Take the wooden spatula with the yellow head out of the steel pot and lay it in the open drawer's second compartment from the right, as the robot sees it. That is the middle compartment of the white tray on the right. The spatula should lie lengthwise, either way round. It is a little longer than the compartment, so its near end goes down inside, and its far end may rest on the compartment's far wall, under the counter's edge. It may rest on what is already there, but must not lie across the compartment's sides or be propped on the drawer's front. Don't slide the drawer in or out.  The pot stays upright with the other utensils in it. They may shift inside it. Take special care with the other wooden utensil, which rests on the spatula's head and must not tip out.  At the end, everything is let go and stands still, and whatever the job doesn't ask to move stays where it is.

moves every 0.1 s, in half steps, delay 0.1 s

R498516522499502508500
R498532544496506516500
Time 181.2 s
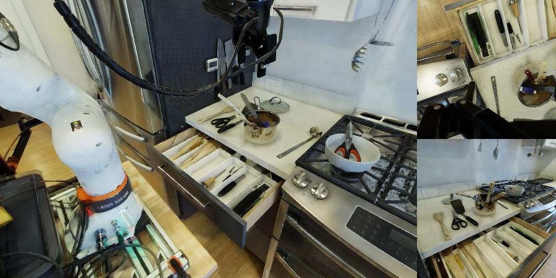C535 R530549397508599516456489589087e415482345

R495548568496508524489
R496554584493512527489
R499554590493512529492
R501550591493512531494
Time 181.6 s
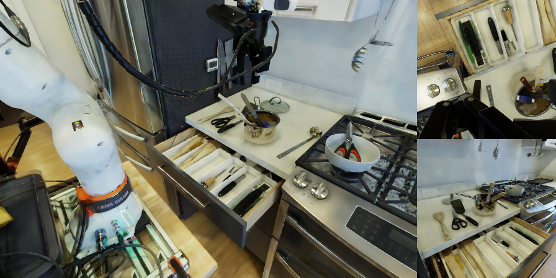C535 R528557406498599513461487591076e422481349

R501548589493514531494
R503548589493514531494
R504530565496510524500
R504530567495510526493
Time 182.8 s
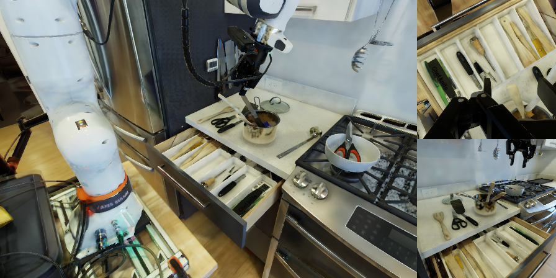C535 R526579436464593508478484596057e451486372

R503534573494512525493
R500538582493512527495
R502528566496510522500
R504530567494510522494
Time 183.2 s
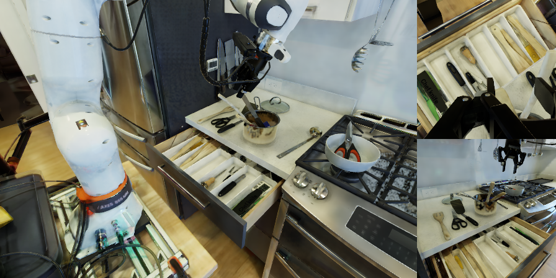C535 R526585445455589507484484597050e460491380

R502526562494510522494
R502522562494510522495
R502520559496508520500
R503516551496508518500
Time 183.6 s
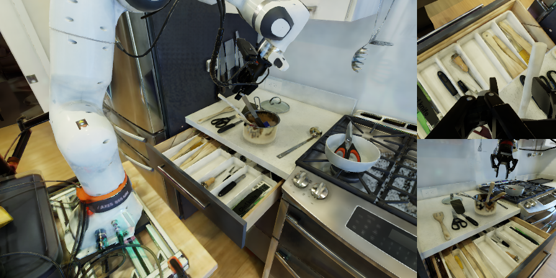C535 R525591453448585507488485598044e467497386

R502510542496506516500
R502504536497506514500
R501500532497506512500
R501498530497506510500
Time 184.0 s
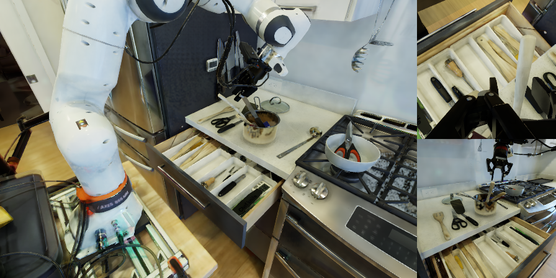C535 R526594457444582507490485598044e472502389

R499498528497506510500
R497500526497506510500
R498500524497506510500
R498496520497504508500
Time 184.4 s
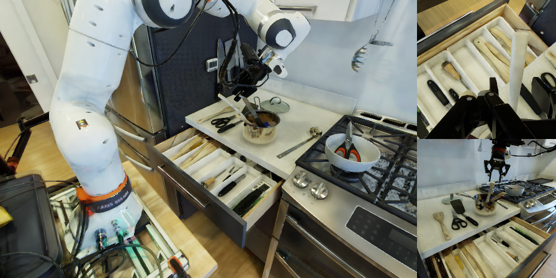C535 R525595460442581507492486599044e474504391

R498492516499504508500
R499488512499504506500
R499488510499504506500
R499488508499504506500
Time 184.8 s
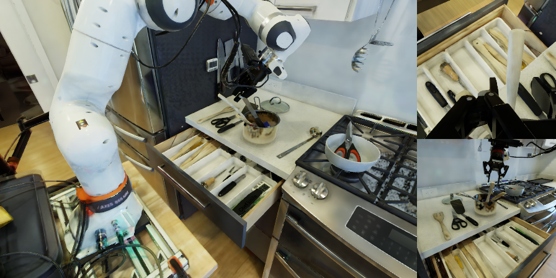C535 R526596461441580507492486599044e475505392

R497488508499504506500
R499490506
R502494504
hold
